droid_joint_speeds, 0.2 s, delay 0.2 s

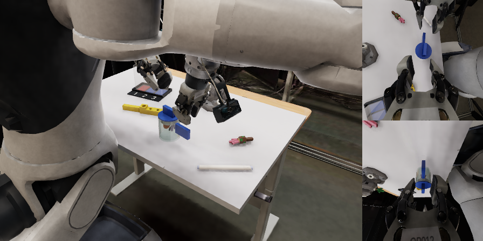R joints -6 -21 -15 -133 161 13 -64, 270 -157 103, 4 25 -97, -99 15 0, 38. L joints 35 -52 -13 -105 18 -32 -43, 305 -35 146, -18 -72 -67, -98 6 20, 39. Camera -253 -539 490, 67 52 -53, 61 -79 0

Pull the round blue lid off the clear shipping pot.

[-0.25, 0.02, 0.25, -0.01, -0.04, 0.02, -0.08, 0.68, 0.00, -0.02, 0.01, -0.08, 0.15, 0.05, -0.03, 0.70]
